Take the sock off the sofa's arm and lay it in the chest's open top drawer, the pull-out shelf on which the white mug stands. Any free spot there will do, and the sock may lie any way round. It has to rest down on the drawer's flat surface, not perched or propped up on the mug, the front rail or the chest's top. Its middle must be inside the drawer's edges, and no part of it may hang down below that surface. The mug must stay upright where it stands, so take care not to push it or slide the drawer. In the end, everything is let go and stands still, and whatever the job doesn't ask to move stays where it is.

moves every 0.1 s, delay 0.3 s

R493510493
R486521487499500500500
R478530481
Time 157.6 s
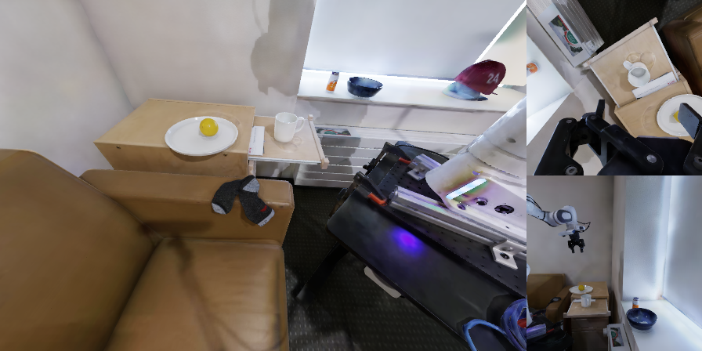C545 R558481397495599515440509420088e646416302

R473536477498500500500
R472538476
R472538476
R473537476498501501500
R473536476
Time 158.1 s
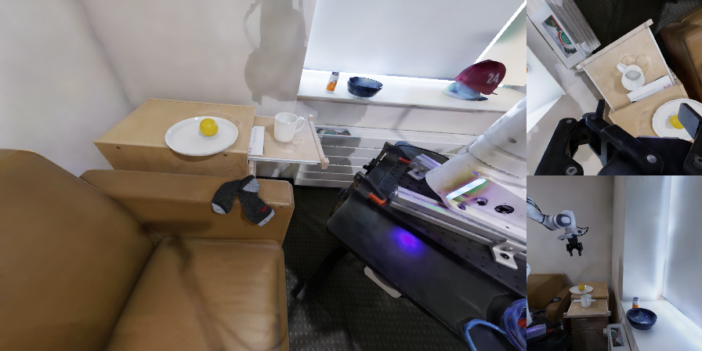C545 R552491391497599514442509419088e645416303

R479527482
R479527482
R478528481498501501500
R475533478
R479526482
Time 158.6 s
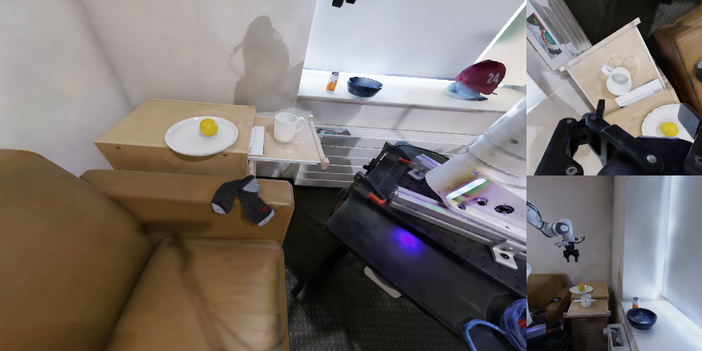C545 R543503384498599512443509419088e640415306

R478528481
R477529480498502501500
R475533477498502501500
R480527482
R479528482498501501500
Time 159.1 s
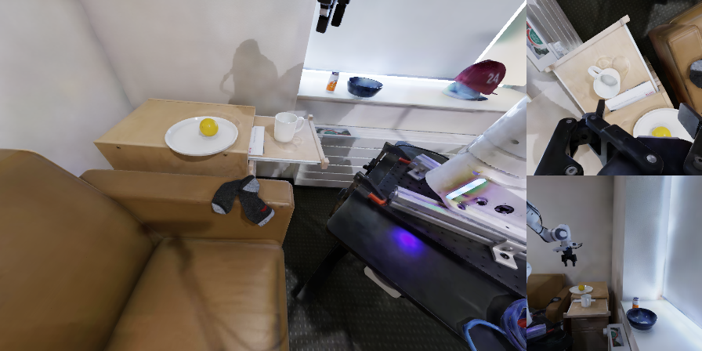C545 R536514377498599511443508418088e635414310

R477529481498501501500
R474533478498501501500
R479527481498502501500
R479528481498502501500
R478529481
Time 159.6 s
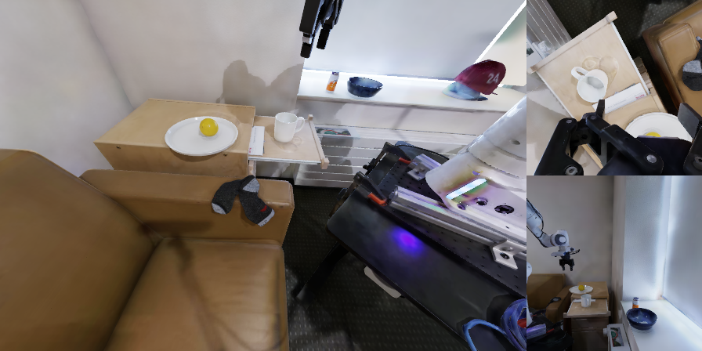C545 R528525370498600509444507418088e628413314

R474532479498501501500
R479526483
R478527483
R475528484499501500500
R471531482
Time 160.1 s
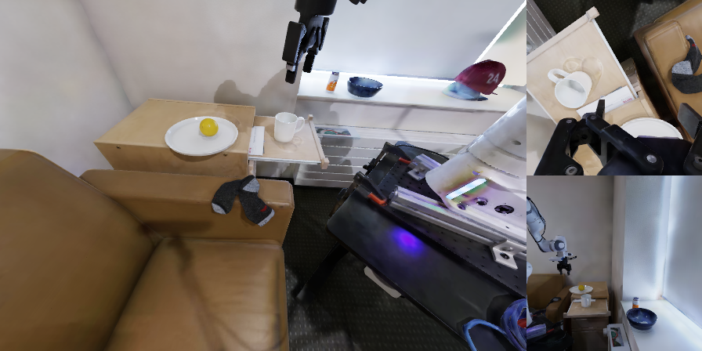C545 R521536362498600506444504418088e620414319

R475525487
R474527486500500499500
R473528486
R470532483499500500500
R475526486
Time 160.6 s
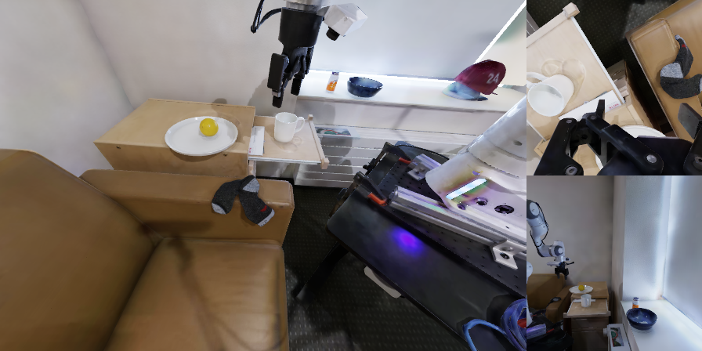C545 R515546355499600504444503417088e610416325

R474528485
R473529485
R470532482500501500500
R475526486
R473528486
